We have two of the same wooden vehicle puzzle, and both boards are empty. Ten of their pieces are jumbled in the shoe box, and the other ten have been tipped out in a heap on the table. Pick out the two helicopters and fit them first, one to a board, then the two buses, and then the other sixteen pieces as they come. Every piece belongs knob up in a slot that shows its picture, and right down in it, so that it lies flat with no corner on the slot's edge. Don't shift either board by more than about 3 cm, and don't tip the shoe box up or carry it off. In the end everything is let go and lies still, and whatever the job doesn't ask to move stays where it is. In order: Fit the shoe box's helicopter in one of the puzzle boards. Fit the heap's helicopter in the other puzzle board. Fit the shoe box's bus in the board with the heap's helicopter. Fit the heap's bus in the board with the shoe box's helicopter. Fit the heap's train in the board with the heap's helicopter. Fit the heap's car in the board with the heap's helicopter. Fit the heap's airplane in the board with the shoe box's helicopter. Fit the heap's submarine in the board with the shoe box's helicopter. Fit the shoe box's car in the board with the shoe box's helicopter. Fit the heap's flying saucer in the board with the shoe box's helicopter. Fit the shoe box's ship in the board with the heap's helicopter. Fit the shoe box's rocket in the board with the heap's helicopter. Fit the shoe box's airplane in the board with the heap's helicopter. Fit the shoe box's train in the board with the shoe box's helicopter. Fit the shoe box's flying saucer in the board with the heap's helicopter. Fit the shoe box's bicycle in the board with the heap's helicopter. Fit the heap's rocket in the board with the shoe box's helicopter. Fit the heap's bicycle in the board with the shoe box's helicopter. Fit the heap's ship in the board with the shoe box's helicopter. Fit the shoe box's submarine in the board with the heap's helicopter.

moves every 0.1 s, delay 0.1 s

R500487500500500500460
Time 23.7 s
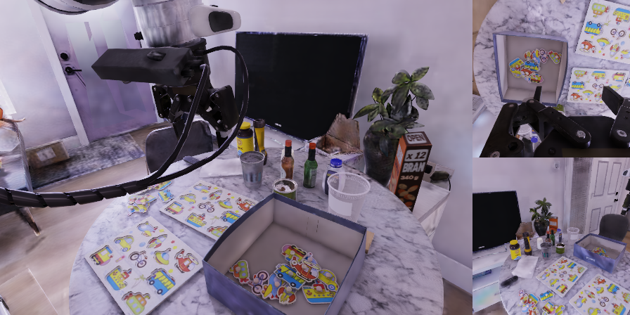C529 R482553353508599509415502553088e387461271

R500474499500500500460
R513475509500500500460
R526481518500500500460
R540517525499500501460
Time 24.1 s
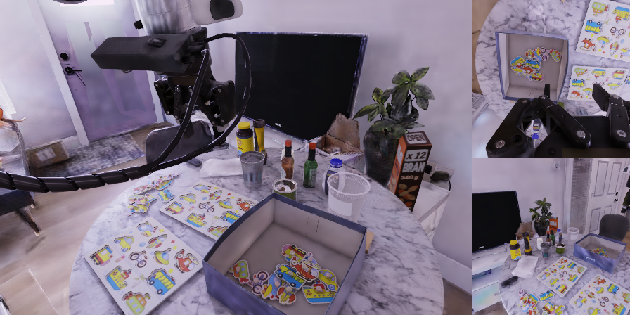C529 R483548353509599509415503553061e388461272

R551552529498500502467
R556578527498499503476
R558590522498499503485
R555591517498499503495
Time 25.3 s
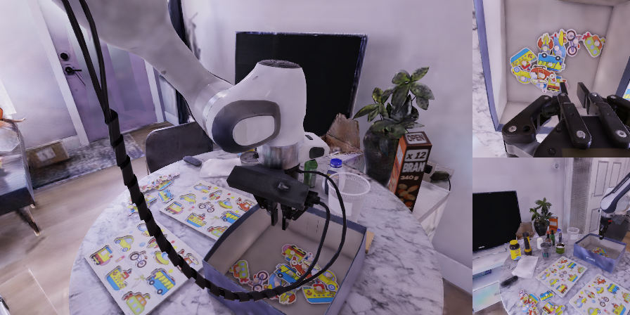C529 R519611363502600503416500554023e432476318

R548572511500499501500
R540555510
R534541508501499501500
R526523507
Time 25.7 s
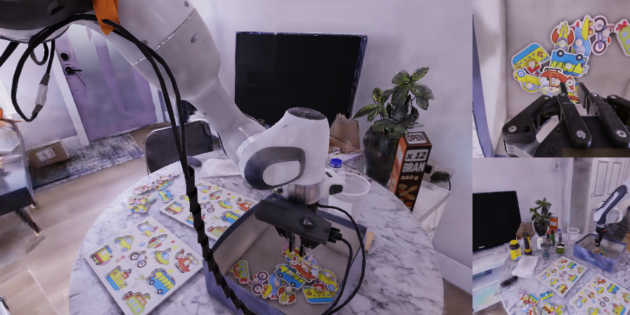C529 R529632363500600500416500554023e446491327

R519511506
R512503506
R508499506
R505498506
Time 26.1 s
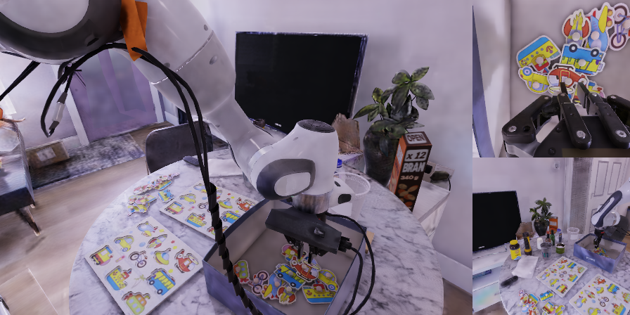C529 R533637364501600500416501554023e450497328

R503498505
R503498504
R502499503
R502499502
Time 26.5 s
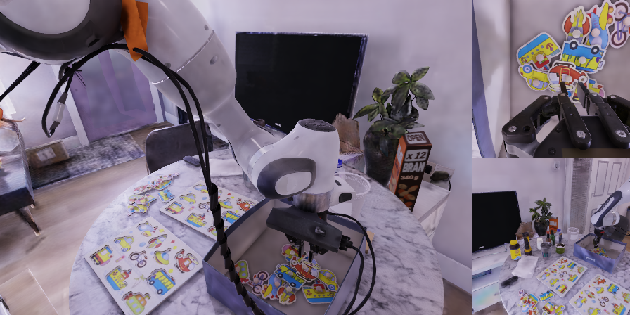C529 R534637364501600500416500554023e450497328

R501499501
R501500501
hold
hold
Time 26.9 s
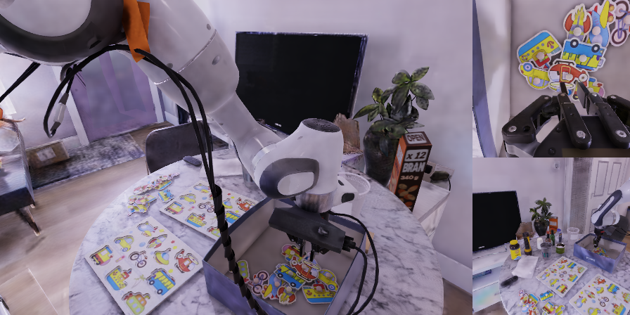C529 R535637365500600502416499553023e450497328

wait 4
R500508500
R500516499499501501500
R501520499
R501520500
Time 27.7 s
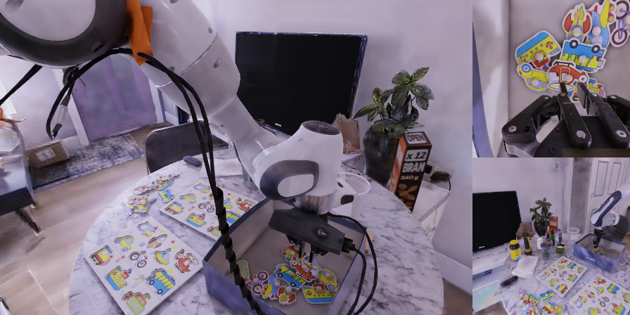C529 R534639365499600501416498553023e451498328

R501515500
R501510500
R501509500
R501509500
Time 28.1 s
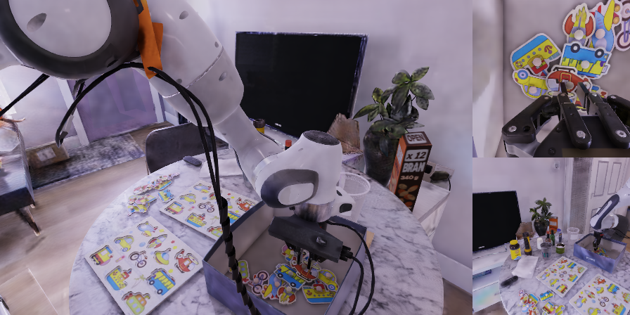C529 R533643364497600500416498554023e452502329

R501509500
R501509500
R502507500
R502505500501500497500
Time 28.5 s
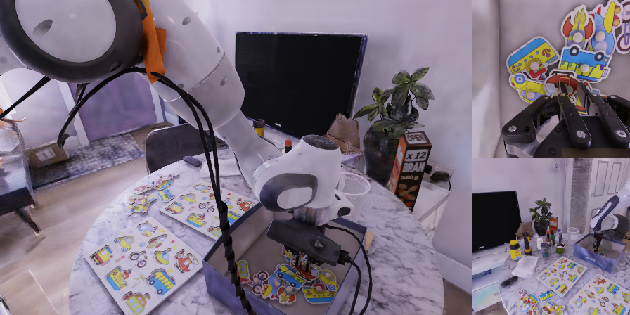C529 R532646364496600500416497554023e453503329

R503503500501500497500
R504501500501500497500
R504500500501500497500
R503500500501500497500
R503500500
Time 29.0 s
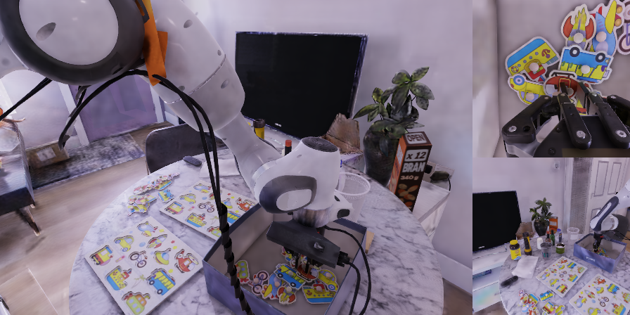C529 R532646364497600500416497554023e453503330

hold
hold
R498500498
R498500499500500500477
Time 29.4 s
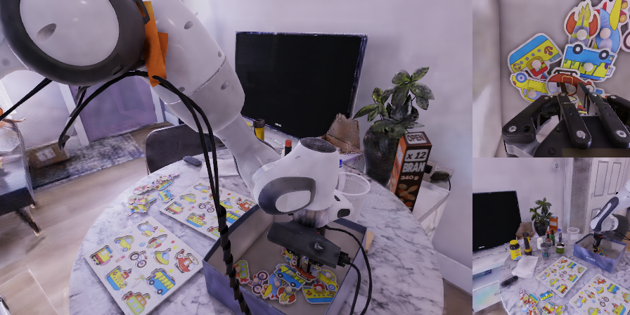C529 R533647364499600501416499554023e453503329

R499499500500500500477
R499498500500500500480
R499498499500500500488
R499483499500500500488
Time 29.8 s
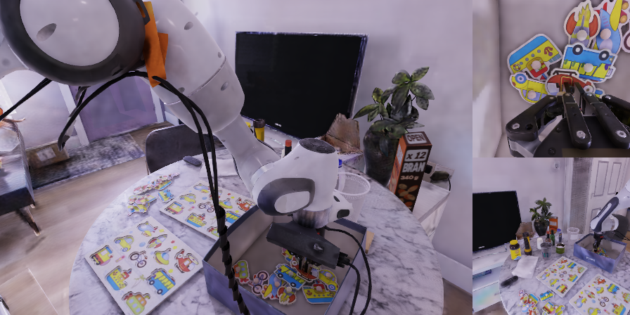C529 R533647364499600501416499554012e453503329

R499467499500500500488
R498439502
R495415503
R485411517
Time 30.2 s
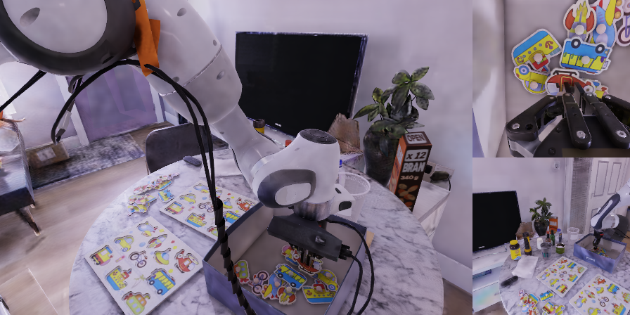C529 R535639366501600503416499554012e451499328

R476417529497500502490
R466439546496502502490
R461459558495502501490
R459477565494503501490
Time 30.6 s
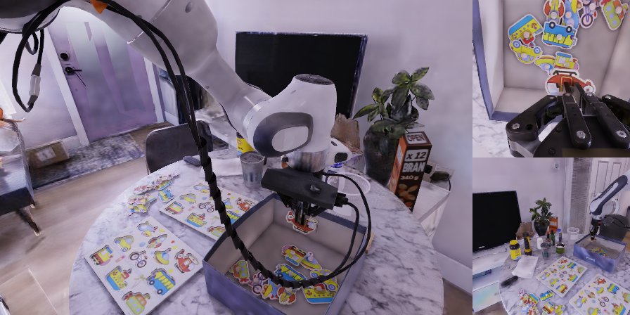C529 R530616378500600506415497552012e442487326

R461485569494503501490
R464494572494504500490
R468500574494504500490
R469519574494504499490
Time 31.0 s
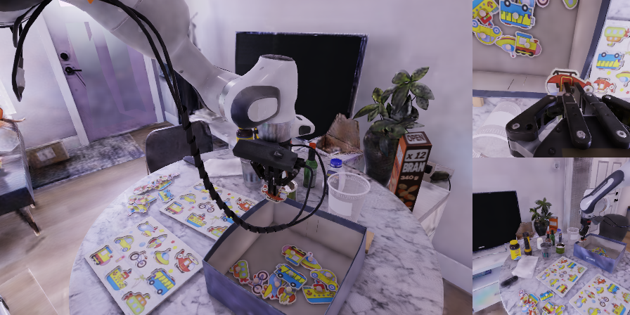C529 R515610400499600506415496553012e436486332

R469536574494503499490
R469558566494503499490
R470573558494503499490
R480575544495503498490
